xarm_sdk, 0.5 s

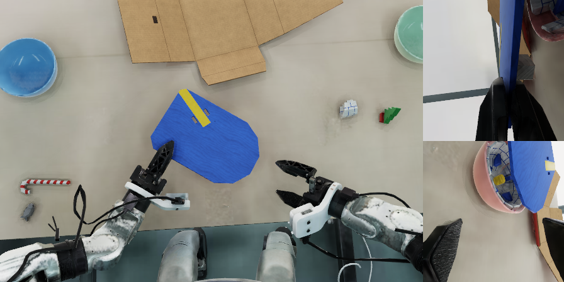R 225 -127 93, 47 74 -48, 64 8 76, 72. L 294 81 108, 84 -53 -10, -4 11 -99, 4. Camera 140 12 826, 22 -1 -98, -5 -100 0
right.set_servo_cartesian([225.0, -126.6, 93.1, 122.2, -26.1, 132.3])
right.set_gripper_position(743)
left.set_servo_cartesian([294.2, 81.1, 107.9, -95.6, 4.1, -122.6])
left.set_gripper_position(41)

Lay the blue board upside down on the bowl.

right.set_servo_cartesian([225.0, -126.6, 93.2, 122.3, -26.0, 132.2])
right.set_gripper_position(745)
left.set_servo_cartesian([294.4, 82.2, 82.3, -95.3, 4.4, -122.1])
left.set_gripper_position(0)
